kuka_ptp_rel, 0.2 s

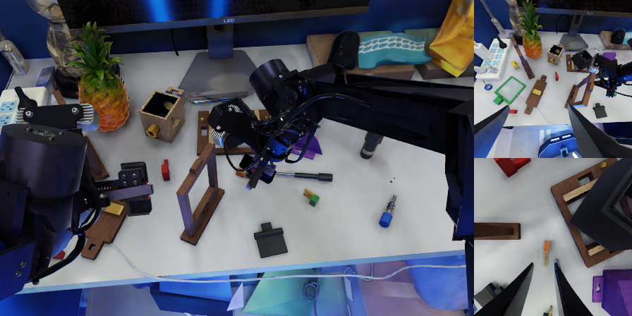R joints 16 122 93 -42 -11 -34, 454 -145 43, 22 26 -94, 78 -63 1, 31. L joints -41 84 69 -27 -24 -19, 371 99 213, 75 -12 -66, -15 -99 1, 88. Camera 71 -12 607, 59 -15 -80, -25 -97 0

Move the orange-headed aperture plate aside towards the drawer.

R: PTP_REL {A1 0.48, A2 0.40, A3 0.22, A4 0.92, A5 0.07, A6 2.54}
R: GRIP(31.2)
